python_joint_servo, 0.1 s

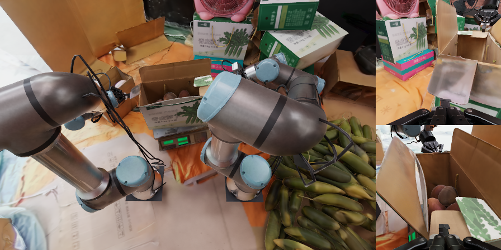R joints 58 -96 126 -85 -46 46, 394 -91 374, 2 81 -59, 100 -3 0, 0. L joints 119 -77 133 -141 -154 -84, 403 326 321, 40 -81 -44, -90 -44 1, 0. Camera -198 5 1128, 47 3 -88, 1 -100 -2
right.servo_j([1.021, -1.678, 2.201, -1.489, -0.798, 0.799])
right.gripper.move(0.000)
left.servo_j([2.076, -1.348, 2.325, -2.453, -2.684, -1.471])
left.gripper.move(0.000)

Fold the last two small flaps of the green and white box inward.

left.servo_j([2.113, -1.369, 2.318, -2.355, -2.683, -1.385])
